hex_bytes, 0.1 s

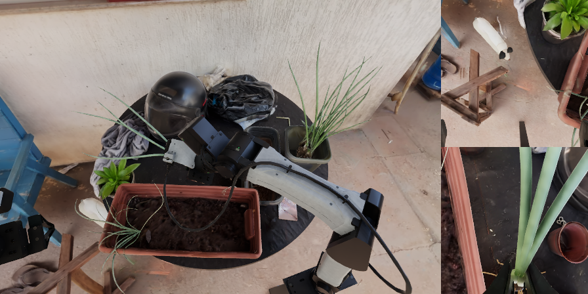R -79 543 324, -46 79 40, 22 -34 92, 11. L -414 490 117, -15 88 44, 95 1 31, 98. Camera 800, 0 82 58, 100 0 0

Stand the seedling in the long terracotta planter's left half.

8787838188128197E1E52800800800800800800000
